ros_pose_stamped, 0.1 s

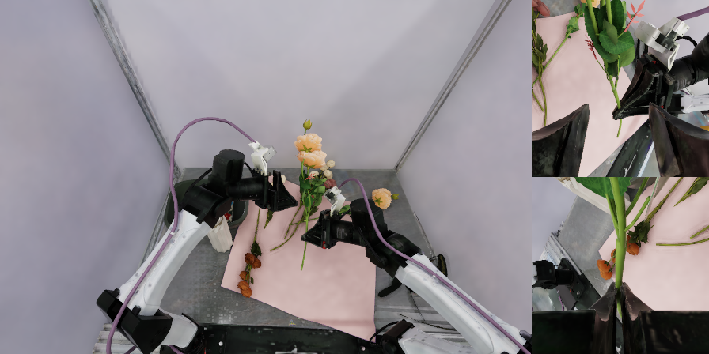R 255 -39 248, 41 80 -44, 52 -60 -61, 3. L 306 22 368, 37 -86 -36, -65 -51 56, 59. Camera -48 55 884, 64 4 -77, 3 -100 -2
right_pose: {position: {x: 0.2547, y: -0.0389, z: 0.2479}, orientation: {x: -0.835, y: -0.149, z: -0.323, w: 0.420}}
right_gripper: {position: 0.0027}
left_pose: {position: {x: 0.3059, y: 0.0218, z: 0.3679}, orientation: {x: 0.795, y: -0.213, z: 0.352, w: 0.445}}
left_gripper: {position: 0.0591}

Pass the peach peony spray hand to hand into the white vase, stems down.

right_pose: {position: {x: 0.2508, y: -0.0314, z: 0.2756}, orientation: {x: -0.800, y: -0.180, z: -0.359, w: 0.445}}
right_gripper: {position: 0.0000}
left_pose: {position: {x: 0.3016, y: 0.0260, z: 0.3969}, orientation: {x: 0.768, y: -0.232, z: 0.387, w: 0.455}}
left_gripper: {position: 0.0600}
